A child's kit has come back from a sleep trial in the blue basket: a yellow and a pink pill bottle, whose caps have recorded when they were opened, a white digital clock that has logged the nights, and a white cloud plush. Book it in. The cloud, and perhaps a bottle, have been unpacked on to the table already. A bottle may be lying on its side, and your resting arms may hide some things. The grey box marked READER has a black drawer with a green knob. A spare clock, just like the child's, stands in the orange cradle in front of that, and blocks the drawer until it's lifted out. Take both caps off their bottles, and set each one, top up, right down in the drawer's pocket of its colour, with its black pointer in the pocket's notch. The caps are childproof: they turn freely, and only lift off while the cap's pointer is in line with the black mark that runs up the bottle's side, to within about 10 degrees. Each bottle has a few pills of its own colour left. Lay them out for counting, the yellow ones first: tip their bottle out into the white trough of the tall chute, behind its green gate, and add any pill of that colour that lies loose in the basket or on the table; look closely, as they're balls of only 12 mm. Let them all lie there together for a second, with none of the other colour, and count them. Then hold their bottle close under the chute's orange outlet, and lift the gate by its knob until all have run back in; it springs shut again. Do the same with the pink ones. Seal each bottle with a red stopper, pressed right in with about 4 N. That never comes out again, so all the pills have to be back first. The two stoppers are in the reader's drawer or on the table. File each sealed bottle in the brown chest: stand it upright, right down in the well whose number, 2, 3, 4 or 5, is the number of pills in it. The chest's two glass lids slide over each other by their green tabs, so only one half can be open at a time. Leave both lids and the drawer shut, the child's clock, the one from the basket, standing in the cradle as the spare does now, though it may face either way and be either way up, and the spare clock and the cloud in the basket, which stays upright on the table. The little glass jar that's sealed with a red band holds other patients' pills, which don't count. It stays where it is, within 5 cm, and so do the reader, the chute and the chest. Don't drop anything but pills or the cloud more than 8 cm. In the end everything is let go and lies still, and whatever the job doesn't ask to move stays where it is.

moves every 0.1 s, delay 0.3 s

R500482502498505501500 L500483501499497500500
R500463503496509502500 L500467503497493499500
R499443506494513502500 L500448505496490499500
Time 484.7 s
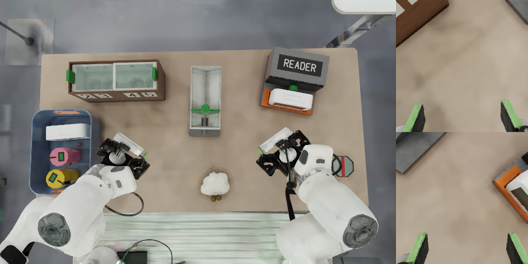C586 R556682255480583552578482560082e605578127 L449689250520586547583511445082e399578127

R499439507493516503500 L500443507495489499500
R497440514493516502500 L502443512495489500500
R496441517493516502500 L504444515495488500500
R493442521493517502500 L505446519496488500500
R491443524493516502500 L506447522496488500500
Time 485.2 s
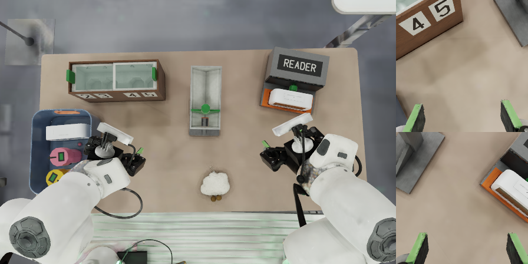C586 R555658258486586548590491542082e605579120 L449666253515588545591506459082e399579119

R489444527493516502500 L506448526496488500500
R489445529494517501500 L508449528496488500500
R490451527495515500500 L509449529496488500500
R491458523496513501500 L509449529496488500500
R496478512498507501500 L507454526496490500500
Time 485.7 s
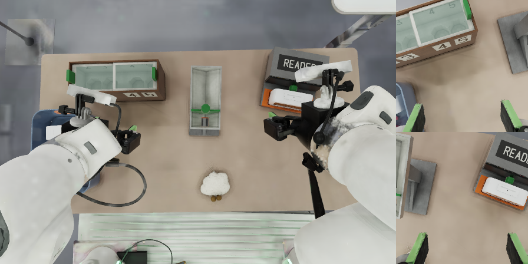C586 R551628269495591541599499513082e600578131 L452637265507590542598502480082e403578126

R498494503 L506461522497491500500
R500503498 L503480512499495500500
L502494503
L500502498
hold
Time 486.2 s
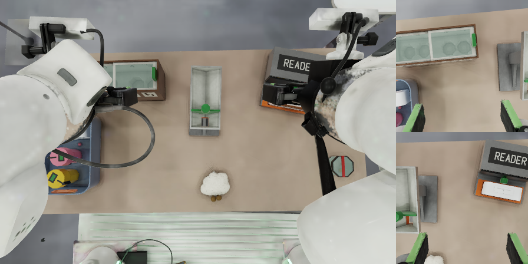C586 R548614276500593537600501499082e597579146 L455615278501593538600500498082e408579144

hold
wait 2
R507519504497489496500 L485512489497499500500
R514538509494479492500 L471524478495499500500
R519552514491474492495 L460532470494500500500
R519551515491472492495 L460532469495500499500
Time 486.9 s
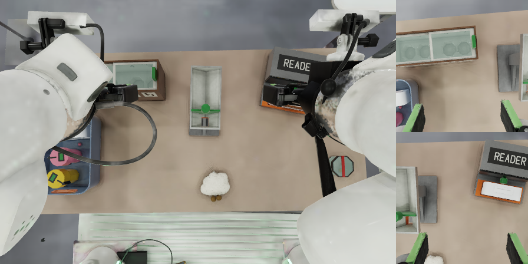C586 R548615276500593537600499502082e597579146 L455615277500593537600500499082e408579144

R519549512492472493494 L460534469494500499500
R518549513492472494500 L460534470494500499500
R518551513492472496500 L460533469494500499500
R518551514491472496500 L461533469495500499500
R519550513492471497495 L460533469495500500500
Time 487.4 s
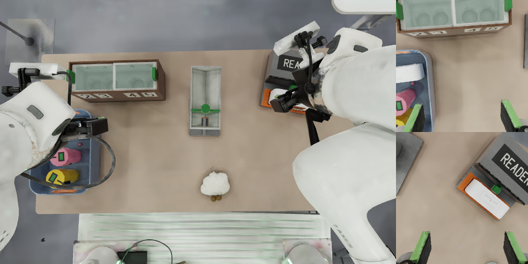C586 R559642282501597522585487551076e598581154 L434631262500597526600500501082e403578129

R518550512492471497495 L460533470494500500500
R518549513492472499494 L460533470494500500495
R518550514492472499500 L459532470494500499495
R512545511494481500500 L460532469494500500500
R506540506497490500500 L459532470494500500500
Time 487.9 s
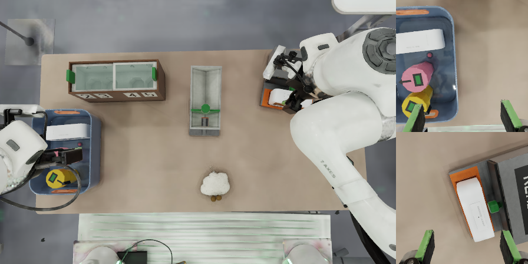C586 R569670288501600507544493590071e599586168 L412649245500599515600500502081e400579116

R500519502499496500500 L460534471494500500500
R500504501 L460534471495499500500
R500496501 L473534481
L486534490499501500500
L497520498
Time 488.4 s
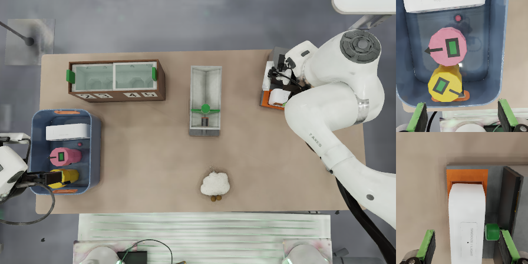C586 R574689292501600500521500598069e600592178 L390668228500600502600500504077e398581108

L498505501
L499496502
hold
hold
hold
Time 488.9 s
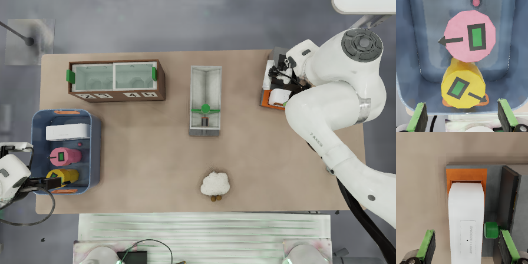C586 R574688292501600499521500598069e600592178 L385678224500600501600500504077e398581108

hold
R497508501 L501511501
R494515501 L502522502500501500500
R495513501 L501519502
R499510501 L500514502
R501509500 L499511500
R500512500 L500516499
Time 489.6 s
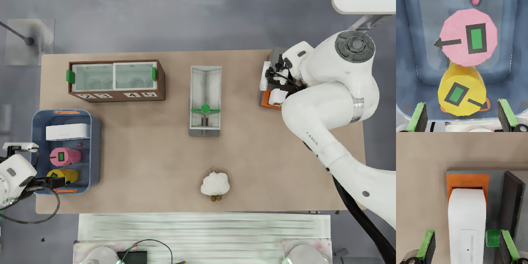C586 R572692292500600499521501598069e600593180 L385683224500600500600500503077e397581109

R500510501 L500513501
R500507501 L500505501500500500460
R500506500 L499501501500500500460
R500508500 L499500500500500500460
R501508500 L500500500500500500460
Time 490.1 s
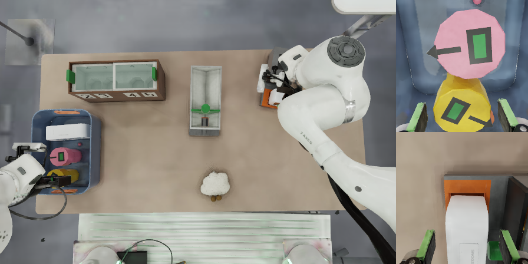C586 R572697292500600499521501598069e599594181 L385689224500600500600500503075e397580112

R501508500 L500501500500500500460
R500506500 L500501500500500500460
R500503501501500500460 L500501500500500500460
R501501501501500500460
R501501500501500500460
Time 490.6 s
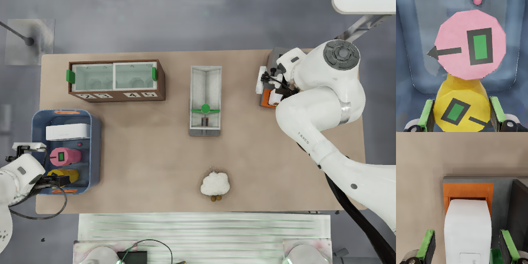C586 R572700292500600499521501598069e599594182 L385690224500600500600500502060e397580112

R500500499500500500460
R500500499500500500460
R500500499500500500460
R498485493500500500460 L500483500
R496471487 L500466500
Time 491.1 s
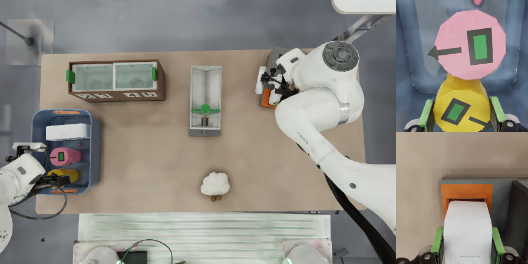C586 R572701292500600499521501598047e599594182 L385690224500600500600500502060e397580112

R489472463 L503448500
R483488444500502500490 L507445499499498500490
R480501435 L528457503499490500490
R481499440501502500490 L546466507499484500490
R482496441 L560476509500482500490
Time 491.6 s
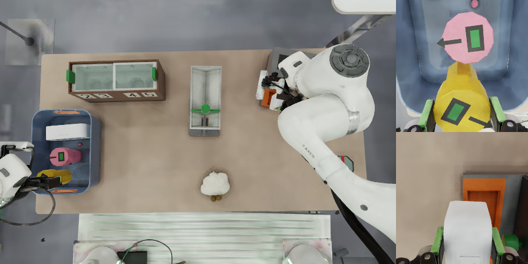C586 R569692282500600499521501598047e599589173 L386675224500600501600500503060e398581108

R481498441501502500490 L559479511500480500490
R481498440 L559484511499479500490
R482498440501502500490 L561488510499479499490
R482499442 L562494511500479499490
R482502443500502500490 L561499510500478500490
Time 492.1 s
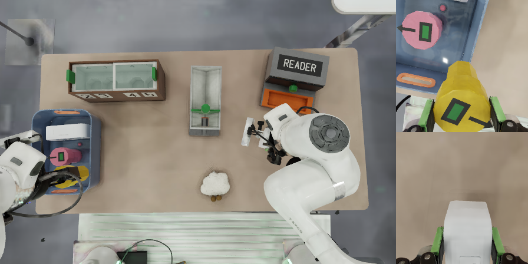C586 R558692249500600499524501597047e598579147 L411661229500600501594500534060e401581110

R488516461 L562506511500478500490
R494527480 L561510511500479500490
R498521497 L558516511500479500490
R498506501 L558520510500479500490
R498494502 L556526511500479500490
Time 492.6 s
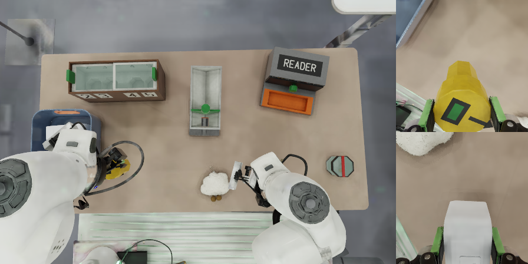C586 R551695222501600499526500596047e599578125 L444662235500600501572500569060e406579122

R499497500 L553528511500480500490
L549531510500481500490
L546532510500483500490
L530532507501489501490
L515531504501495501490
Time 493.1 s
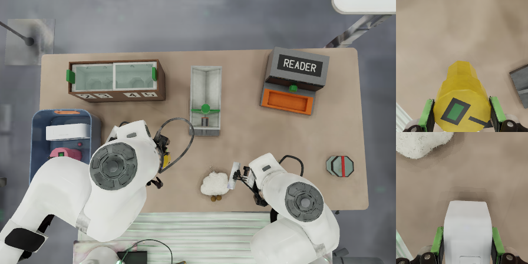C586 R550698222501600499527500596047e598578128 L473676240501600500540500592060e411579141

L502515501
hold
L501493501
L500495500
hold
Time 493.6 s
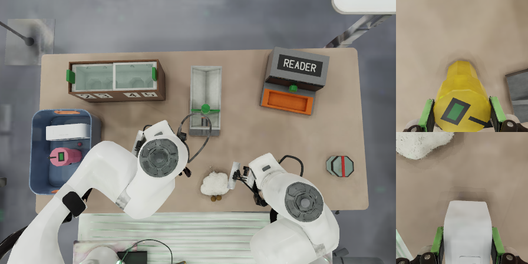C586 R550698222501600499527500596047e598578128 L484691242500600500527500596060e414582155

hold
hold
hold
hold
hold
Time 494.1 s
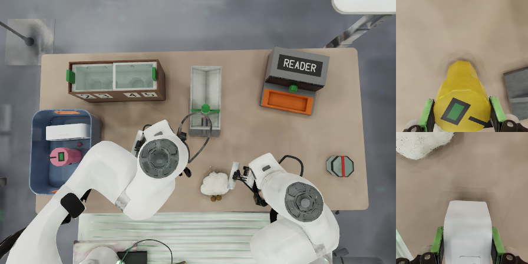C586 R550698222501600499527500596047e598578128 L484690242500600501527499596060e414582154

hold
L500503500
L500506500
L500508500
L501508500
L501507500
L501506501
L501505501
L500500500
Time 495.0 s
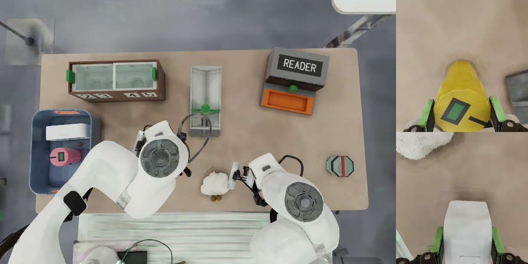C586 R550698222501600499527500596047e598578128 L484692242500600501527500596060e414583155

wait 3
R501503500
R501506500
R501507500
R500507500
R500507500
R501507500
R501504501
